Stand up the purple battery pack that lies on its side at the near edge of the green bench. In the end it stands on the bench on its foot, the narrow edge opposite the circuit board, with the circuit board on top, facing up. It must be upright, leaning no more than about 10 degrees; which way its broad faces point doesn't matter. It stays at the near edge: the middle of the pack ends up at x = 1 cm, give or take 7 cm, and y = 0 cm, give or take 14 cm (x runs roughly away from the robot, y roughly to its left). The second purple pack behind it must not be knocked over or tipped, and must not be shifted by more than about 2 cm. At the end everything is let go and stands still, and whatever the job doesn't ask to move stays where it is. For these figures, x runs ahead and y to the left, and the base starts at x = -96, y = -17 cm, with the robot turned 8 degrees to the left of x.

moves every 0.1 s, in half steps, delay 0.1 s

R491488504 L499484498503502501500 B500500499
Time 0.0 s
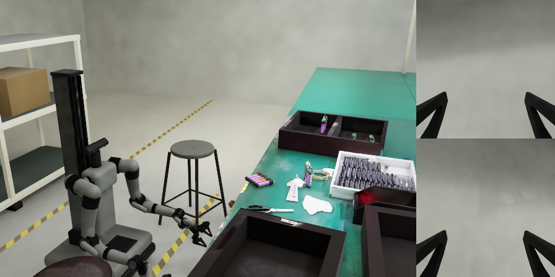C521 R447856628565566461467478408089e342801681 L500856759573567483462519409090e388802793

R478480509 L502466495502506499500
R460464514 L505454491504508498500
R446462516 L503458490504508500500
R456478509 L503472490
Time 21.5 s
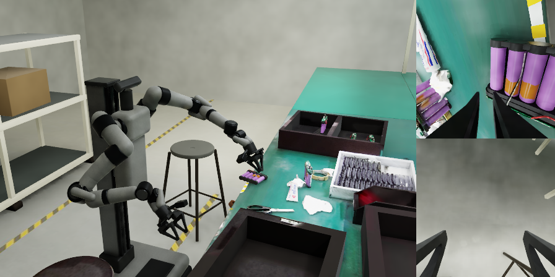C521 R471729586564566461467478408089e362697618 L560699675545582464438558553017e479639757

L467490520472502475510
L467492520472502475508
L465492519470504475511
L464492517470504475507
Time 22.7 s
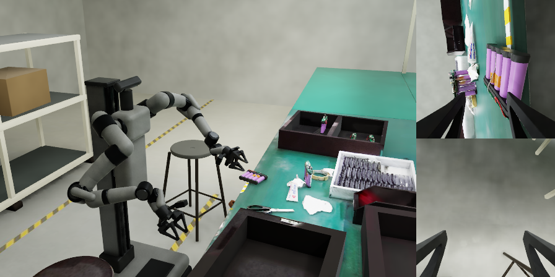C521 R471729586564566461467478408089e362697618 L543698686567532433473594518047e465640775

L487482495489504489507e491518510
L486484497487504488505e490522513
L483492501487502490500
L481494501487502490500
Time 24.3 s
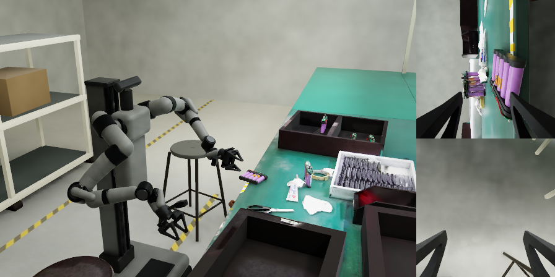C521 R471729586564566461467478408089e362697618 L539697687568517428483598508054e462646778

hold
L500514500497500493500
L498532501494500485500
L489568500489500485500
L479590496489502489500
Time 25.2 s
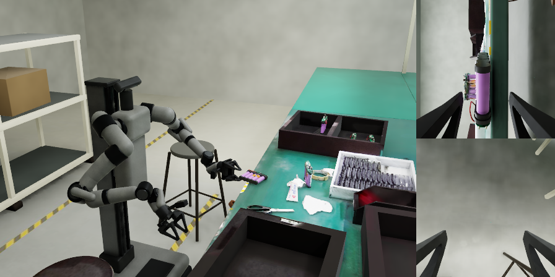C521 R471729586564566461468478408089e362697618 L539708685568501426499600500052e452675776

L516504491
L502522488500500506500
L510512492e483532481
L514510492e481540475
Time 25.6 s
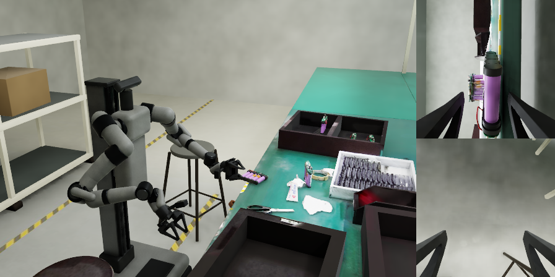C521 R471729586564566461468478408089e362697618 L543707683568498427502600499050e450682772

L515506494
L508514488
L510512494e489526479
L508504494502500504460e489522483
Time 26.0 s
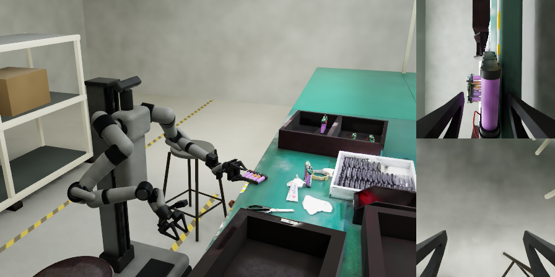C521 R471729586564566461468478408089e362697618 L545707681568499427501600499050e448687769

L506502500499498503460
L497512497502500504465
L497506499501500502479
L500502500501500502479
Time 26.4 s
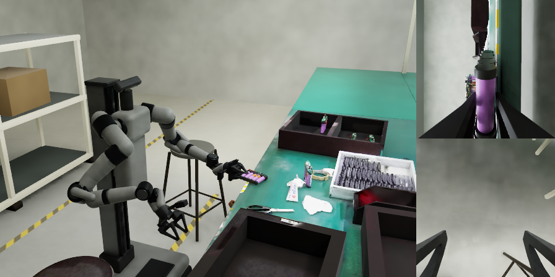C521 R471729586564566461468478408089e362697618 L546708681569499427501600500022e447689767

L499504498501500502480
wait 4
L500484500510500494490
L500466500520500485490
L506460500527500476490
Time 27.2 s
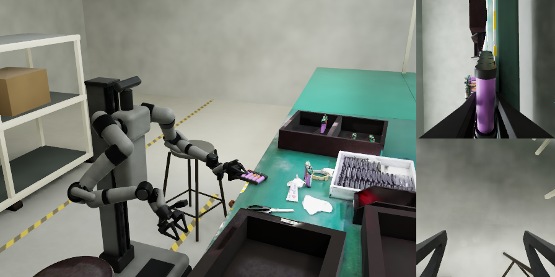C521 R472729586564566461468478408089e362697618 L545707681568502427502600504022e447689767

L516460502529500471490e505494502
L523464499529500471490e511496495
L526464494526500470490
L524470490527502472490
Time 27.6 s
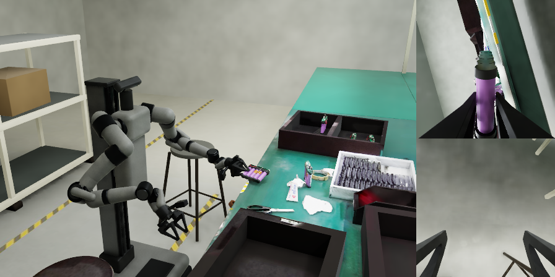C521 R472729586564566461468478408089e362697618 L548703681569506428519595526022e449687768

L526470496527500472490
L530468499528500469490
L527470498528500469490
L525474498529500471490
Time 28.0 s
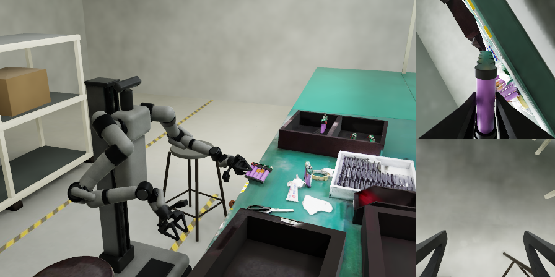C521 R472729586564566461468478408089e362697618 L552701679569508428536582544022e453684768

L523474497527500472490
L523474499527500472490
L523472499528500469490
L522474500528500469490
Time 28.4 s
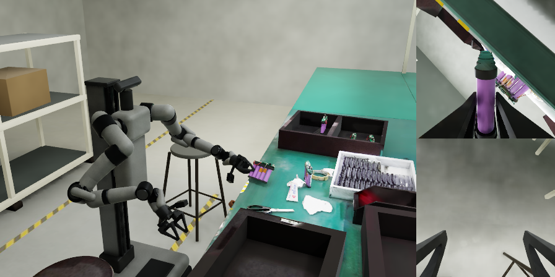C521 R472729586564566461468478408089e362697618 L555700678570511429549564559022e456681768

L519476499529500471490
L517478499529500471490
L517476499529500471490
L515478500526500470490
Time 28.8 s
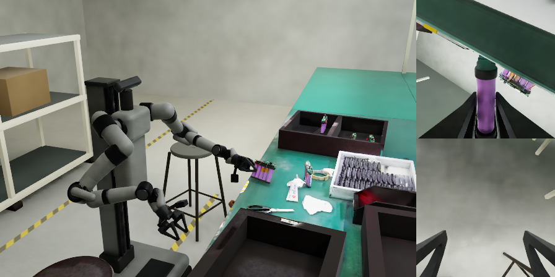C521 R472729586564566461468478408089e362697618 L558699678572514432559540570022e459679767

L515478500526502470490
L513482499529502471490
L513484501529500471490
L511490500519500479490e521462504
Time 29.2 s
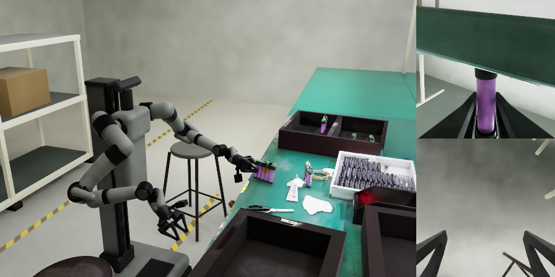C521 R472729586564566461468478408089e362697618 L559699678573515434565513575022e461676767

L509498501510500487490e520462502
L510494503506500489490
L510496504503500492490
L505500502
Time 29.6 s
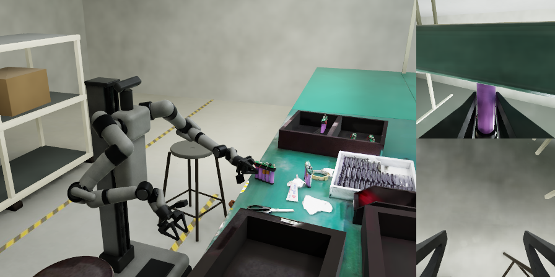C521 R472729586564566461468478408089e362697618 L560701677574514435566501575022e464671768

L503504501e514476498
L503506501e517468499
hold
L504496505
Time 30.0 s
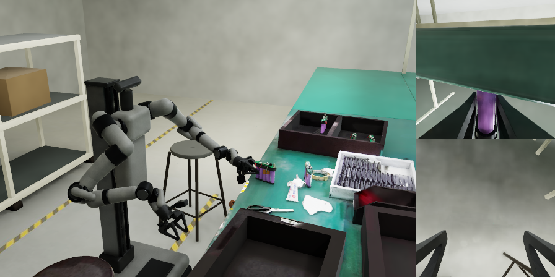C521 R472729586565566462468478408089e362697618 L560701677574512434566500575022e466669767

L502500506
L500502504
hold
hold
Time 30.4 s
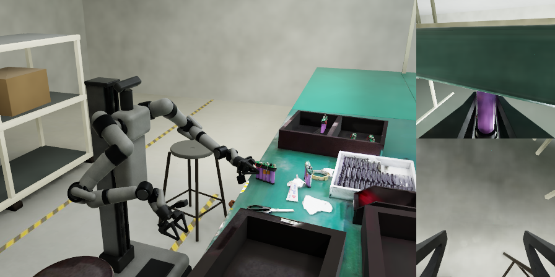C521 R472729586565566462468478408089e362697618 L561701677574512434566500575022e466669767

L501500502500500500518
L501500502500500500518
L501502502500500500516
L499496498
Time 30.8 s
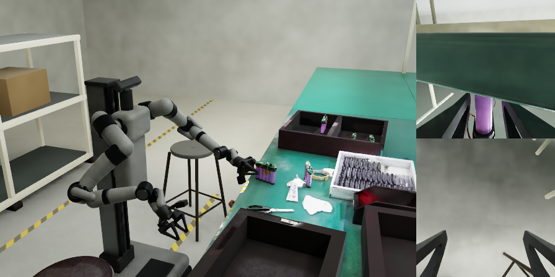C521 R472729586564566462468478408089e362697618 L561701678575512435566500575037e466668767

L498496496
L499496498
L499496498
L488494507500500500510
L479494517500500500510
L468494528500500500508
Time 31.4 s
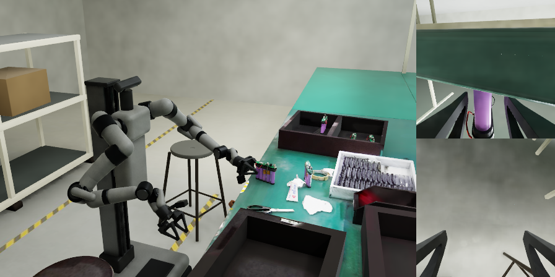C521 R472729586564566462468478408089e362697618 L560700679575512434566500575044e465667768

L468500533e491456532
L471502529e494454526
L481498523
L491480515
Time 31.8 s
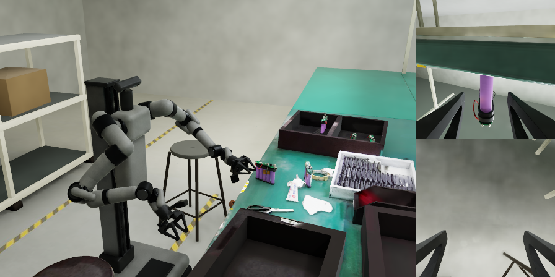C521 R472729586564566462468478408089e362697618 L553702684574514434566501575049e463661774

L490484513
L489488511
L491492510
L489494511
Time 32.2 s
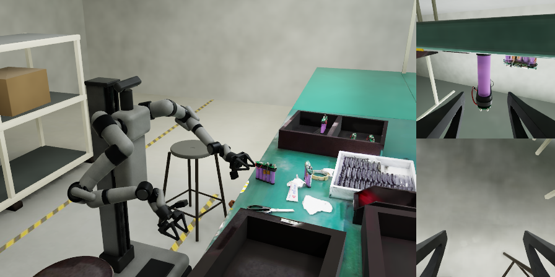C521 R472729586564566462468478408089e362697618 L552698686574512434566500575049e463657776

L487496512
L490498508
L495500504
hold
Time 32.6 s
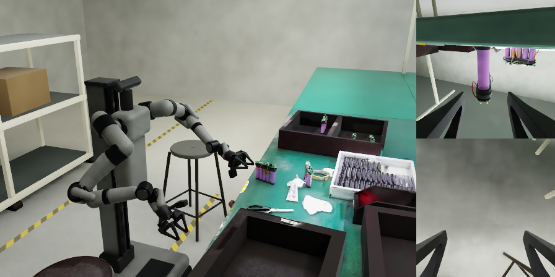C521 R472729586564566462468478408089e362697618 L550697687574512434566499575049e462654777

hold
hold
hold
hold
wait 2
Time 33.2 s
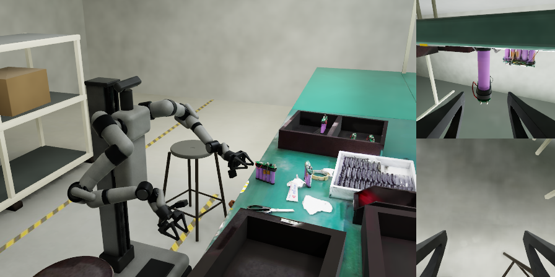C521 R472729586564566462468478408089e362697618 L550697687575512434566500575049e462654777

hold
hold
hold
hold
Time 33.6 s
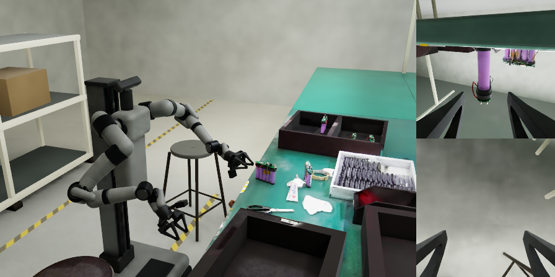C521 R472729586564566462468478408089e362697618 L550697688575512435566500575049e462654777

hold
hold
hold
hold
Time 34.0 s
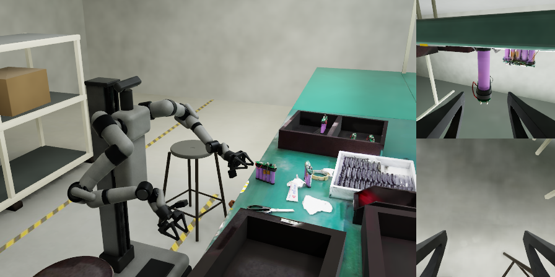C521 R472729586564566462468478408089e362697618 L550697688575512435566500575049e462654777

hold
hold
hold
hold
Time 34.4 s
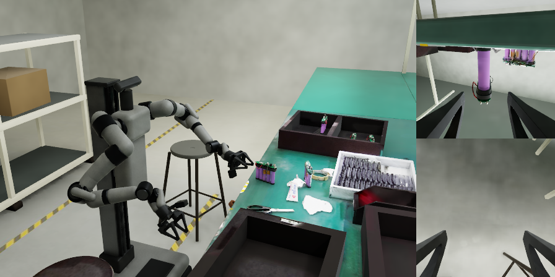C521 R472729586564566462468478408089e362697618 L550697688575512435566500575049e462654777

done
